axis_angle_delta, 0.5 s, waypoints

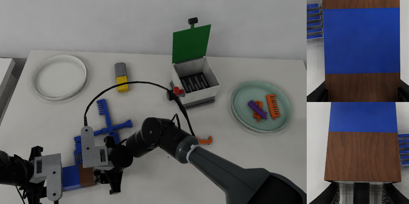R 246 188 23, -16 58 -80, 96 27 1, 41. L 214 301 33, 9 -28 -95, -96 -27 -1, 52. Camera 89 31 688, 50 4 -86, 7 -100 0

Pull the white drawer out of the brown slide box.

right gripper: 0.0
left position: 0.0 0.0 0.0; rotation: 0.11 0.67 0.74 0.1; gripper: 1.1
